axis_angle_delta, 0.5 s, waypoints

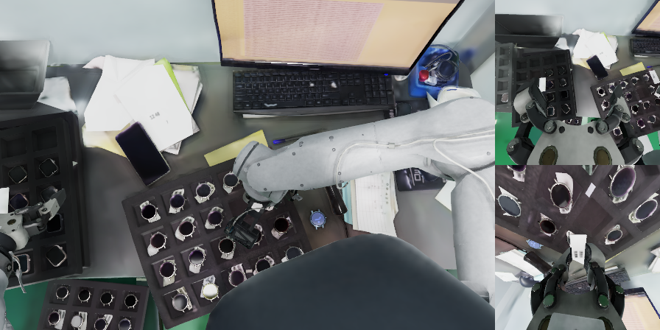R 361 -65 90, 0 1 -100, 79 61 1, 23. L 463 346 323, 79 -22 -57, -26 -96 0, 121. Camera 188 28 1002, 27 -10 -96, -33 -94 0

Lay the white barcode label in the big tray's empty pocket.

right position: 0.3 3.2 -2.2; rotation: -0.13 -0.02 0.99 2.5; gripper: 1.5
